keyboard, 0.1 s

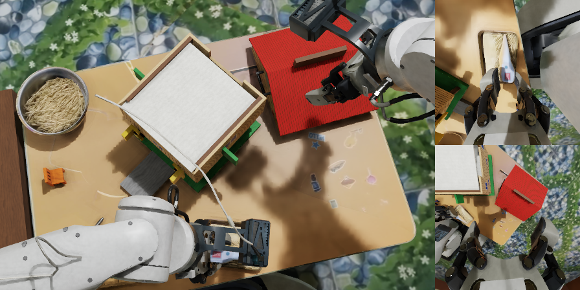R 167 716 293, -31 91 28, 68 0 74, 112. L -2 916 49, 39 92 -2, -6 0 -100, 30. Camera 949, 0 97 25, 100 0 0

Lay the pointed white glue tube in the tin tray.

R> x1 L> z13
